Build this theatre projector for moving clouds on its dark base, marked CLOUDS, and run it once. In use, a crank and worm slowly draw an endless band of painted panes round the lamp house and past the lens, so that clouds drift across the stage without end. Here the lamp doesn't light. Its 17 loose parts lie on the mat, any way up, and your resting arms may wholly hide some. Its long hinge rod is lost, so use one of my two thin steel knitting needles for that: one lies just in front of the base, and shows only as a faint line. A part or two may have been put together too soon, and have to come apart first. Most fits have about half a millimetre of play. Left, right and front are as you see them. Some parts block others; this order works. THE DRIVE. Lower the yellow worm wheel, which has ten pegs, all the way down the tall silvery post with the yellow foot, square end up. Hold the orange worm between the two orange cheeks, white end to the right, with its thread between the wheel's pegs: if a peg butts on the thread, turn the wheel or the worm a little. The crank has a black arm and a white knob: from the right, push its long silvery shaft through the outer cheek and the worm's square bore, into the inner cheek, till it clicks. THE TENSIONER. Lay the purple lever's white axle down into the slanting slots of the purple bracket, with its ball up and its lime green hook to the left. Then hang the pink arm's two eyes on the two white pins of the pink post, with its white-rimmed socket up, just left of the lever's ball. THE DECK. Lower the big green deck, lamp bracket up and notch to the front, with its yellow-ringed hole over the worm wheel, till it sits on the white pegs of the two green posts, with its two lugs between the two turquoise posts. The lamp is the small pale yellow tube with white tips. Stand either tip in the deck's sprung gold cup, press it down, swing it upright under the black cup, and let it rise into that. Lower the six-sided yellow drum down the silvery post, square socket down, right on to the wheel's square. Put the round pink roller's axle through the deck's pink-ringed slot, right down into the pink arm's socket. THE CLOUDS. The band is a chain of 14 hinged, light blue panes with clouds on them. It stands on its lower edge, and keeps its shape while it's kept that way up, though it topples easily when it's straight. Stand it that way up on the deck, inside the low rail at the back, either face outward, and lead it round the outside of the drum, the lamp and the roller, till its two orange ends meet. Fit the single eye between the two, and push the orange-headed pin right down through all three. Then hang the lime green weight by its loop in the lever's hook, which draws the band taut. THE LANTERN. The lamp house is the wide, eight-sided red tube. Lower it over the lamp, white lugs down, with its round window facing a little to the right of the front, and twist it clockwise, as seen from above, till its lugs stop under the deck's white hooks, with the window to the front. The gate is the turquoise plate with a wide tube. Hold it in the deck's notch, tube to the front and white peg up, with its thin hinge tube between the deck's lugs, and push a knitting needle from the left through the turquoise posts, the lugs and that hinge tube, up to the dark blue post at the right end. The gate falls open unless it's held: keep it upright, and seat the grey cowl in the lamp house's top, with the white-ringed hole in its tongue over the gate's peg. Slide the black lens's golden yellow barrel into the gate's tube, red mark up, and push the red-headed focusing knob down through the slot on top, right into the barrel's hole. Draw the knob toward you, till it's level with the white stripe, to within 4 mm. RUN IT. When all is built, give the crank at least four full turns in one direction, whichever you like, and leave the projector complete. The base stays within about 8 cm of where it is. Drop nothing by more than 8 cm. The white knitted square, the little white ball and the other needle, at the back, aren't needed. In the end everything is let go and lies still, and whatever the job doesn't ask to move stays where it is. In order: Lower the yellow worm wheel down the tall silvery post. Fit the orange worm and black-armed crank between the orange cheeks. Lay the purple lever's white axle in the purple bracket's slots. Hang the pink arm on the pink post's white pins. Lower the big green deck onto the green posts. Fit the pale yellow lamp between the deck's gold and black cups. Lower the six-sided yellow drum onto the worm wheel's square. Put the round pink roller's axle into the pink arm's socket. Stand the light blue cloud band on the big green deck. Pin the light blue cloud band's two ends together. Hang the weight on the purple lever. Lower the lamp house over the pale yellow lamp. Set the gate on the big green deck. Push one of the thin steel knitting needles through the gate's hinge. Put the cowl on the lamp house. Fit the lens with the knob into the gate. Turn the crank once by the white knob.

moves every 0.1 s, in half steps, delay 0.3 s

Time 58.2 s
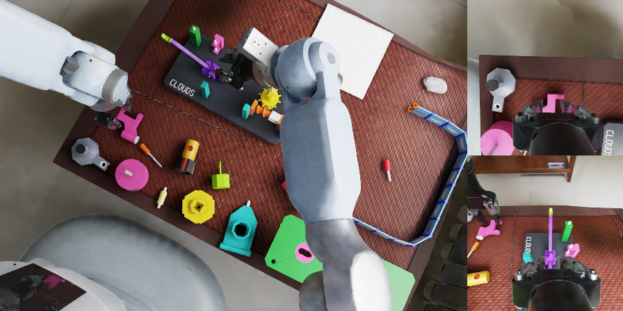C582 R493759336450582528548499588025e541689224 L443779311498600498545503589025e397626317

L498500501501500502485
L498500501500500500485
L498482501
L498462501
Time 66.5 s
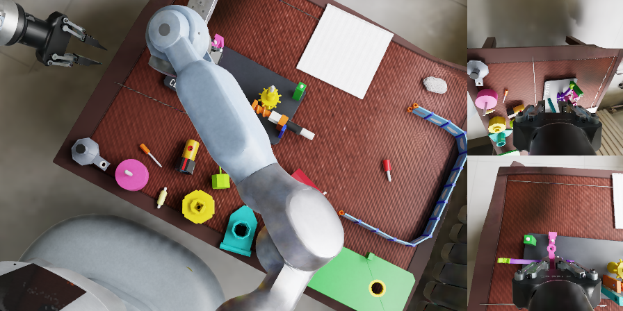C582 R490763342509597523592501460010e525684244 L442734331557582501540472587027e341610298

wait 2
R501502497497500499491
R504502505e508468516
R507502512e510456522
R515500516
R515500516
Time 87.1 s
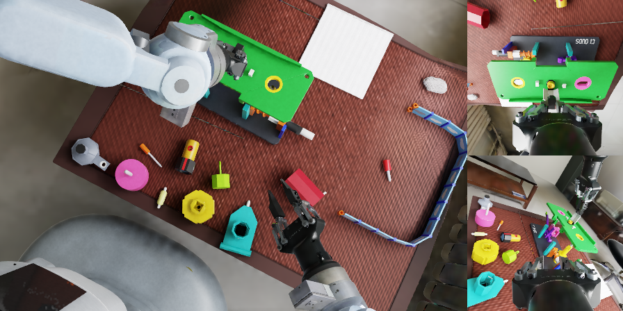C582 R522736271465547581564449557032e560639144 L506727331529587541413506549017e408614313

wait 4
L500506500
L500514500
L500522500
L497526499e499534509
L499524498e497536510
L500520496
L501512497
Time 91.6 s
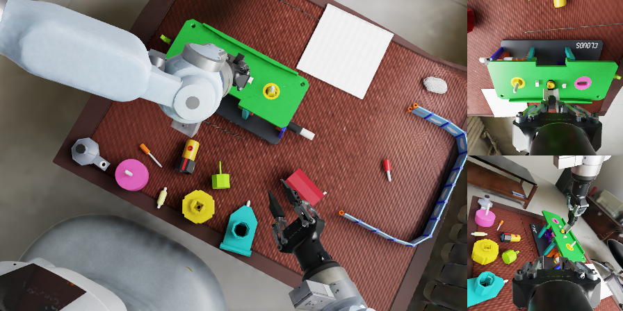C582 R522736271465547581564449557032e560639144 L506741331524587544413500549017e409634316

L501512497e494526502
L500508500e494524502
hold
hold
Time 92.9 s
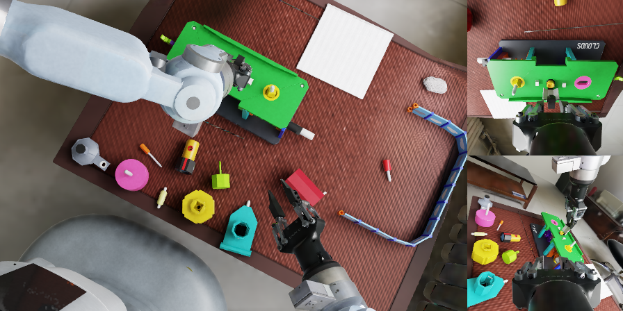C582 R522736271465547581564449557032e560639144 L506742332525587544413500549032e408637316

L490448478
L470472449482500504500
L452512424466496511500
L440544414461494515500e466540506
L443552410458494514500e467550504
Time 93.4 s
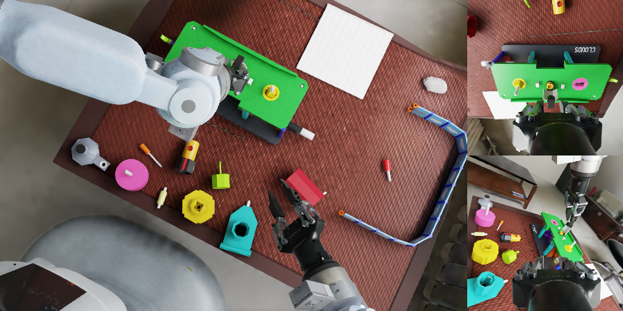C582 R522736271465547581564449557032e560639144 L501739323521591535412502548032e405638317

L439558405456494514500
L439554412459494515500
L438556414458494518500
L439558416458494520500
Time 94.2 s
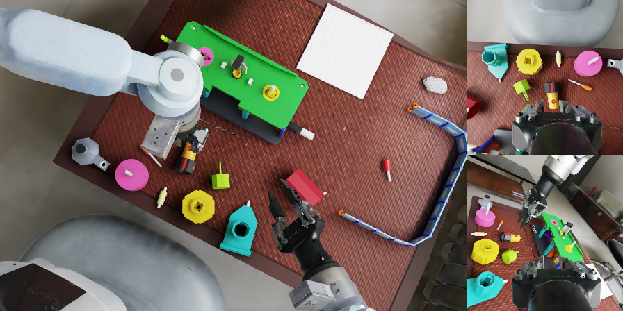C582 R522736271465547581564449557032e560639144 L477760285497597477408507538032e397653317

L460540451478496515500
L485518489496498506500
hold
Le505490502
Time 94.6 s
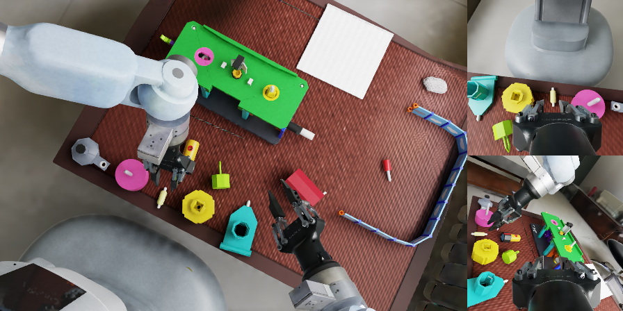C582 R522736271465547581564449557032e560639144 L464771268485587453406502533032e397662315

Le505490502
L500500504
hold
hold
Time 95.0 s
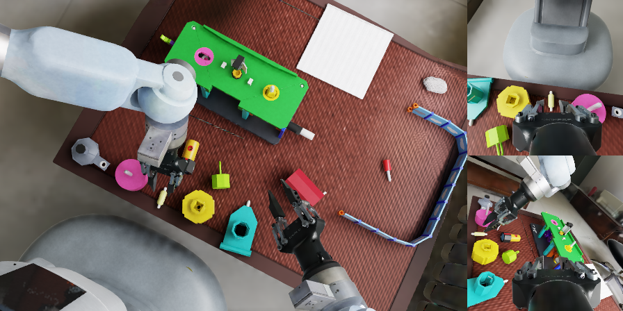C582 R522736271465547581564449557032e560639144 L465770269486587453406502533032e397663315

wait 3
L500518494497500499500
L497536486
L492538484
L492530486
L497520493
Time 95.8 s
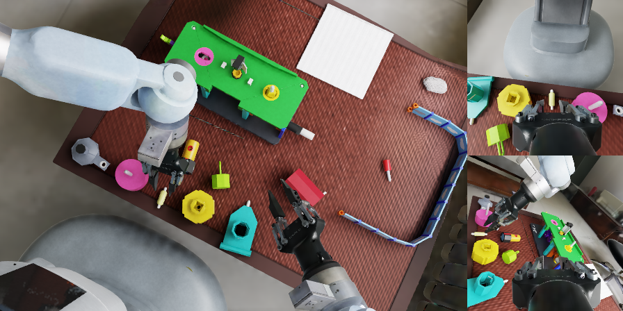C582 R522736271465547581564449557032e560639144 L465774268487587453406503533032e398663314

L497516493
L499508496499500498468
L499504498499500498468
L497502499498500501480
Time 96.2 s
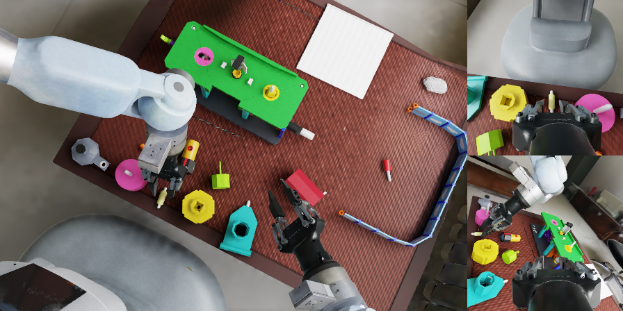C582 R522736271465547581564449557032e560639144 L464778266486587452406503533027e398666313

L497502499498502501489
L497502499500502500489
L497502499500500500489
L497482499
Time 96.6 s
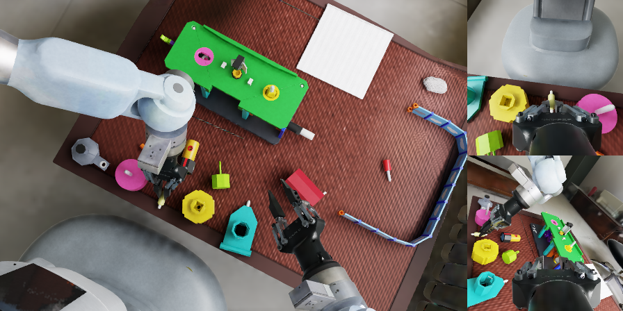C582 R522736271465547581564449557032e560639144 L464778266487587452406504533012e398667313

L499462498
L503448503
L506446504
L503466503
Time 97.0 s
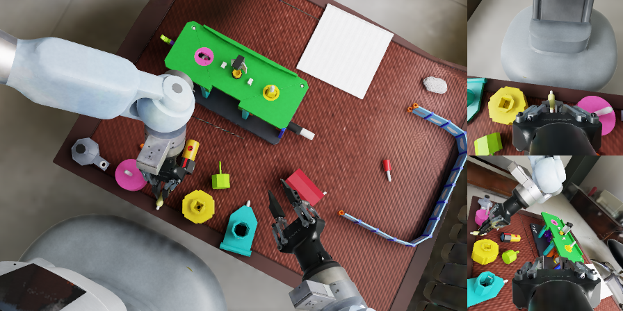C582 R522736271465547581564449557032e560639144 L463776265486586451406503533012e397665314

L505486502
L503496501
hold
hold
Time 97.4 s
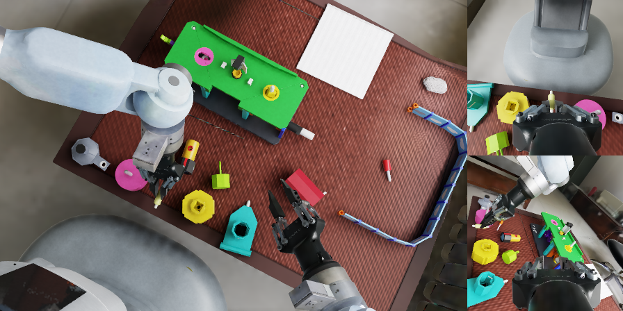C582 R522736271465547581564449557032e560639144 L464769266486587452406504533012e394660316

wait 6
L526462522513500484490
L549424546525498469490
L577428567534496455490
L585460577540496448490
L576476578542494448490
L572480584542492448490e437518492
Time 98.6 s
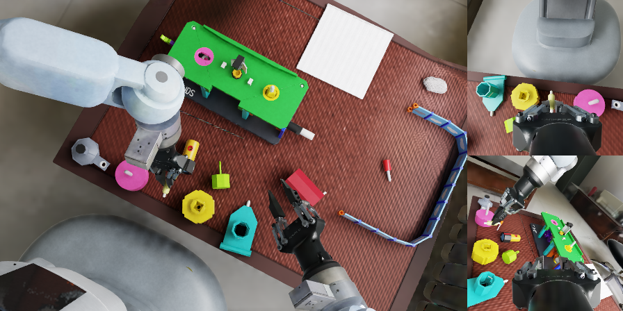C582 R522736271465547581564449557032e560639144 L474759276506594468407517533012e388655317

L564480585544492452490e442528488
L556482581544492453490
L550478582547494455490
L537482587548492458490
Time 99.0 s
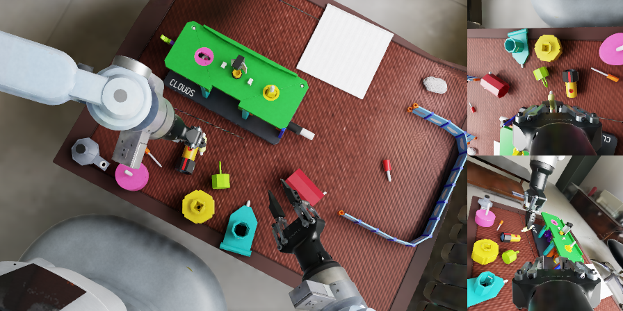C582 R522736271465547581564449557032e560639144 L493753300548588507418542539012e376655316

L525484584552494463490
L516486584556496466490
L507500574552498474490e495560481
L502516563549500482490e496572474
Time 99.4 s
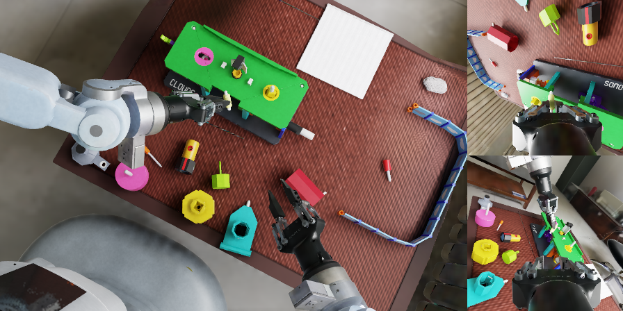C582 R522736271465547581564449557032e560639144 L502746318569562536430548552012e372661313

L496520536526498490490
L494516513506498498490
hold
hold
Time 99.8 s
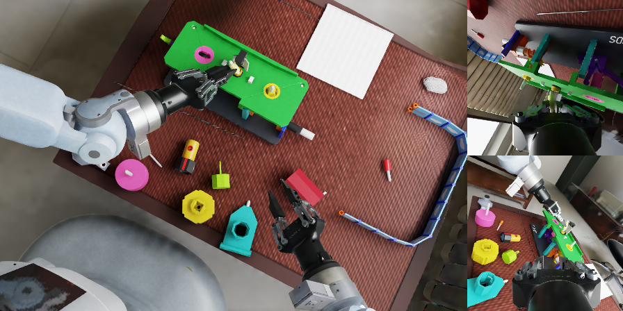C582 R522736271465547581564449557032e560639144 L503746330577536553436539566012e371670310

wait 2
L500502500501498502490
L502510499502498506490e491524488
L501518497503500507490e492532484
L499522498505500513490
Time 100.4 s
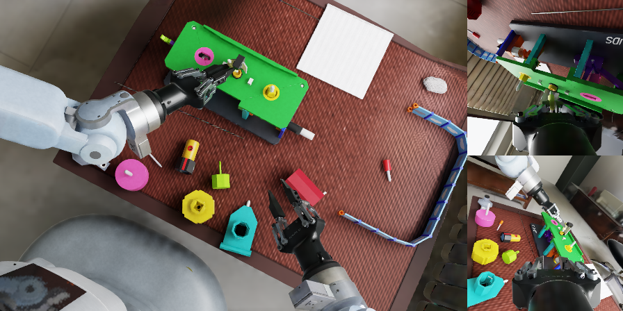C582 R522736271465547581564449557032e560639144 L503746331577536553436539566012e371672310

L499522498509500518490
L503512497512500521490e522506502
L503508497514500525490e525504503
L502508495512498527490
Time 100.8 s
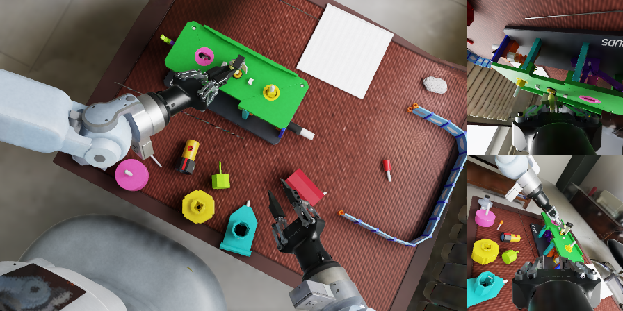C582 R522736271465547581564449557032e560639144 L504749330573540555433528568012e373675309

L500508496512500527490
L500506496512502526490
L500504496512500526490
L499498496508500516490
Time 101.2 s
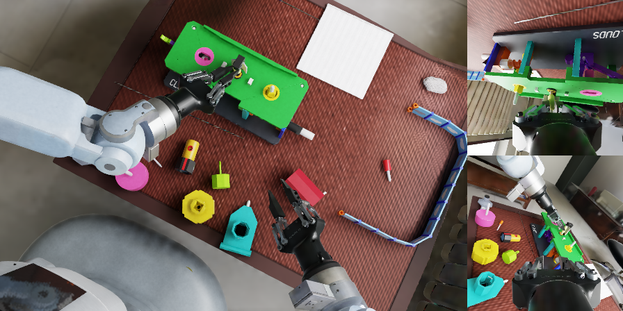C582 R522736271465547581564449557032e560639144 L505749330565547560429509570012e379674310

L498492494502500506490
L497496497
hold
hold
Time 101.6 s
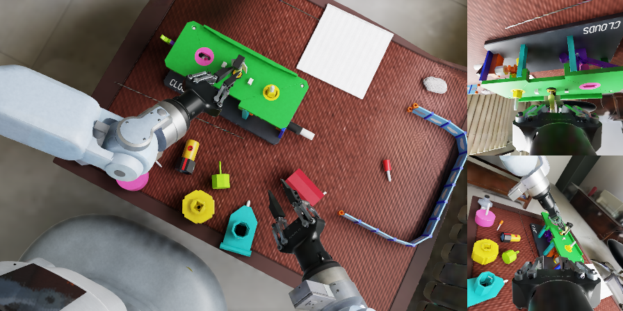C582 R522736271465547581564449557032e560639144 L505748330560550562428500570012e384672311

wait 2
L497500499500502500514
L499500498500502500511
L497502499501500502508
L501500497
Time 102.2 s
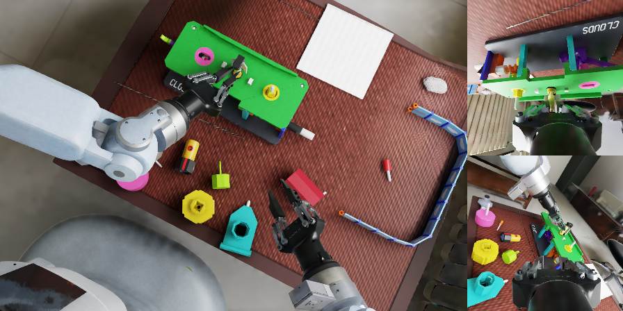C582 R522736271465547581564449557032e560639144 L505748330561550562428500570014e384672311

L503500497
hold
hold
L487480483
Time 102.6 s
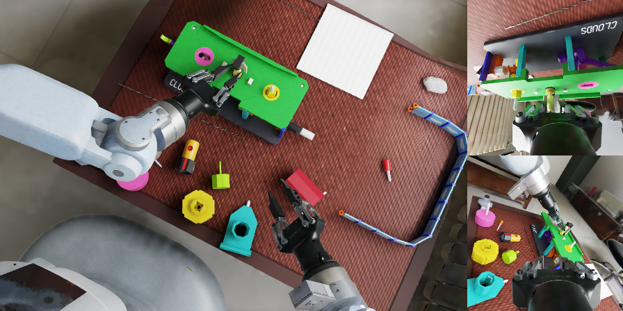C582 R522736271465547581564449557032e560639144 L505748330560550562428499570022e383671312

L474458469
L491470435504528500513
L514494407507556502513
L506524397508564510523
L504528396509566514517
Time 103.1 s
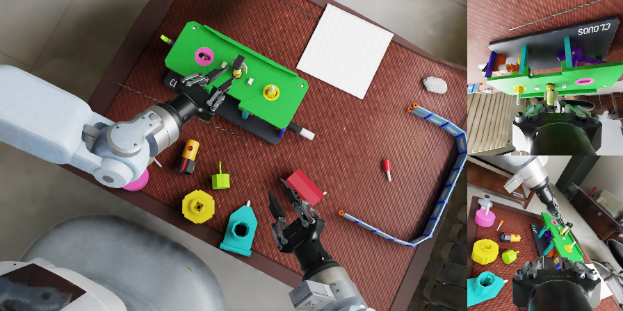C582 R522736271465547581564449557032e560639144 L504742322566549558435499576026e380668312

L492538394507566519525
L483544397508564521518e495466508
L467552401505560526525e505468509
L456558405504556533517
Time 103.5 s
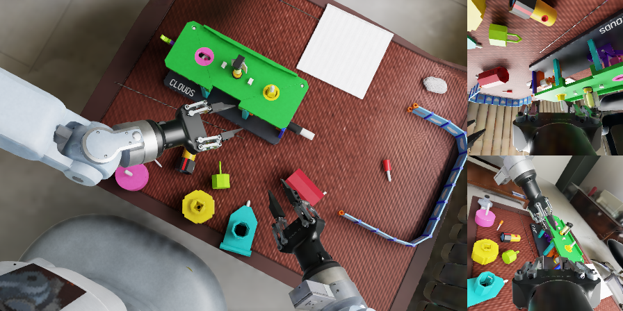C582 R522736271465547581564449557032e560639144 L506748299582554522480490598053e375661314

L448556413505552537512
L441556417503548537505
L429558424501542542500
L423558431500538545500
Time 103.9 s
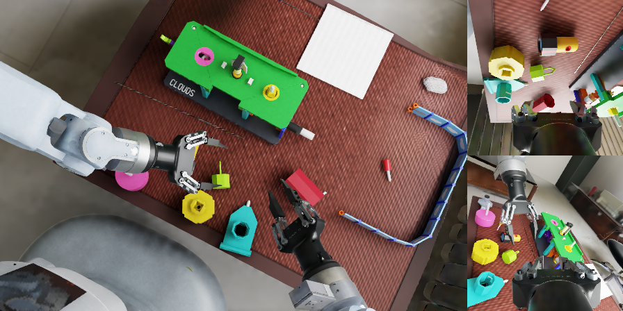C582 R522736271465547581564449557032e560639144 L495761274566574487530490595079e381652317

L458530462501522525500e539492502
L492508496502506506500
L504500505
hold
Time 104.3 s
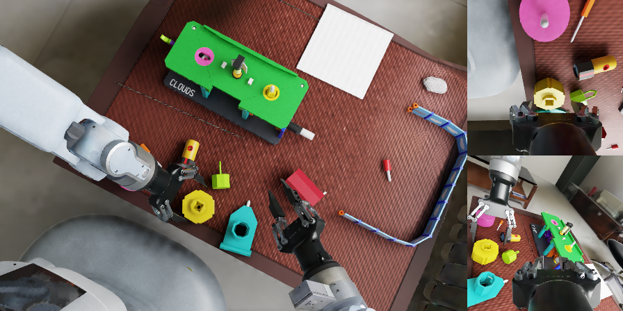C582 R522736271465547581564449557032e560639144 L483770262543587475551500586080e390648318

hold
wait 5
L505518496
L512536491
L511538489
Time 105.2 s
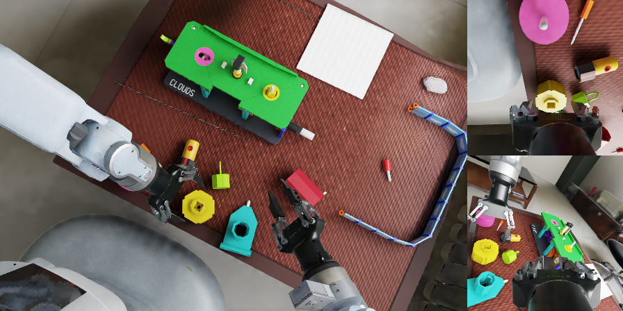C582 R522736271465547581564449557032e560639144 L484771263543586475551499586080e392649318

L508530493
L505522496
L503518497
L499510498501500502460
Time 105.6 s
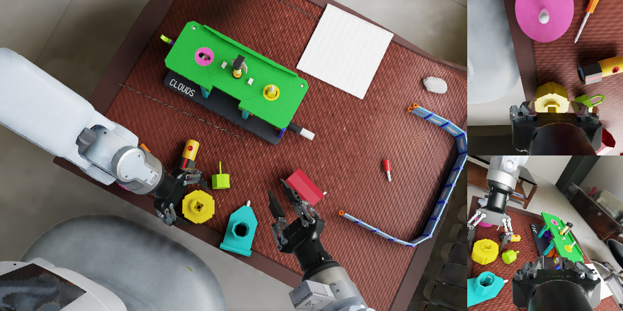C582 R522736271465547581564449557032e560639144 L486776262544586475551499586080e394652317

L497504499501500502460
L497502499500500500460
L497502499500500500460
L497502499500500500460
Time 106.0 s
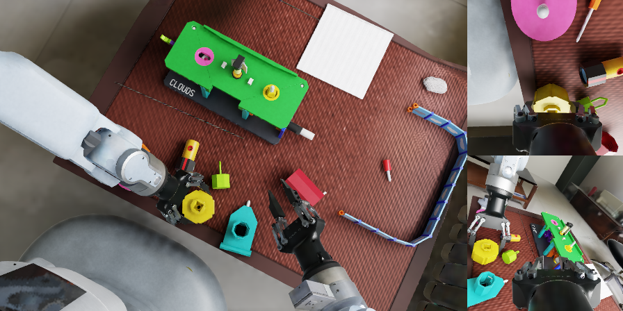C582 R522736271465547581564449557032e560639144 L487778261543586475551500586066e395654317

L497502499500500500460
L498482501
L498462501
L503448501
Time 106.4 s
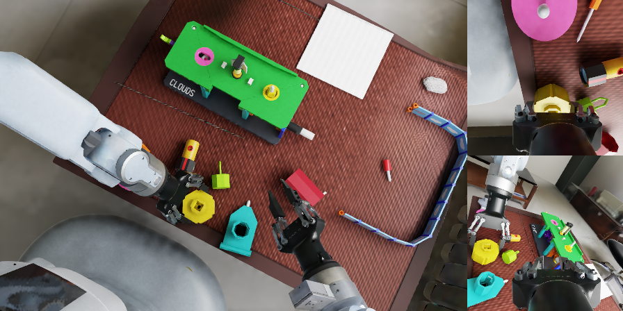C582 R522736271465547581564449557032e560639144 L487778261544586475551499586066e395653317

L506444500
L506464500
L504484500
L502494499
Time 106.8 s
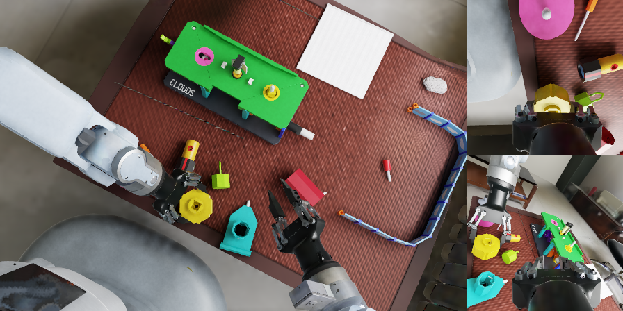C582 R522736271465547581564449557032e560639144 L486770261543587475551500586066e393650318

L502496499
L503496501
L503496501
L503496501
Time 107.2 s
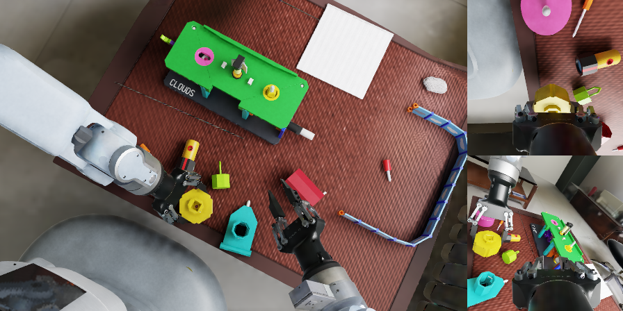C582 R522736271465547581564449557032e560639144 L486769261543586475551499586066e391648318

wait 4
L485480495471490498490
L469458490444480493490
L469452514439474491490
L473450512437474492490
L484446521439472491490
